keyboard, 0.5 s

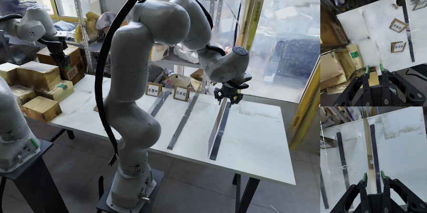R 342 621 911, 6 95 29, 92 6 -39, 50. L -562 512 1142, 10 98 19, 88 0 -47, 40. Camera 775, 0 57 82, 100 0 0

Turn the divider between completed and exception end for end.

R> a8 f2 w4 i1 e1 l3 x1
